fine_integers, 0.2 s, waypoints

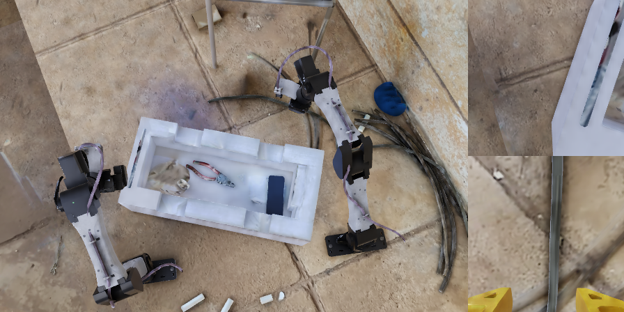R 500 -228 103, 19 16 -97, 89 -44 10, 35. L 275 398 312, 46 -1 -89, -1 -100 0, 94. Camera -56 59 1511, 27 -3 -96, -14 -99 -1
50019,-22799,10346,-26042,-16450,-3935,3492,27528,39843,31173,30478,-120,7398,9393

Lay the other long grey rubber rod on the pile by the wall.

50181,-22659,9116,-25847,-16254,-3773,3506,27534,39841,31188,30477,-125,7407,9400
